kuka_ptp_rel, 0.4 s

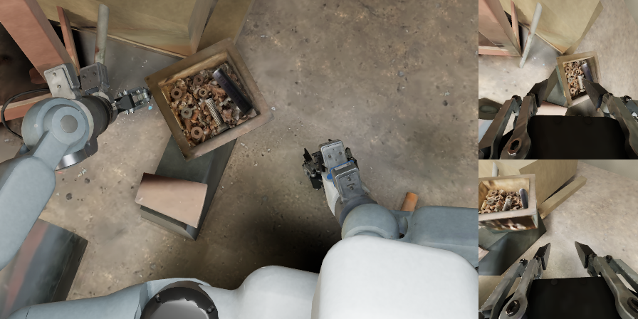R joints -12 58 -74 116 81 -10 64, 385 53 256, 63 32 -71, 51 -86 6, 50. L joints 139 -18 -91 -118 -132 35 -34, 379 413 372, 48 -17 -86, 37 -85 37, 68. Camera -2 139 1686, 23 4 -97, 19 -98 0

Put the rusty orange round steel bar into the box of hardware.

R: PTP_REL {A1 -5.61, A2 -3.27, A3 -1.16, A4 -0.22, A5 -4.14, A6 8.01, A7 3.90}
R: GRIP(52.3)
L: GRIP(68.9)
